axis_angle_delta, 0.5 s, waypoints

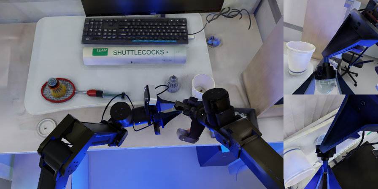R 332 -147 177, 65 33 -68, 14 84 53, 7. L 326 -121 143, 12 -98 13, -94 -7 33, 32. Camera 14 5 909, 43 -2 -90, -5 -100 -1

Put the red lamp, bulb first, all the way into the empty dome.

right position: -0.2 0.7 -1.0; rotation: 0.83 0.03 -0.55 0.7; gripper: 0.0
left rotation: 0.08 -0.12 -0.99 0.1; gripper: 0.0
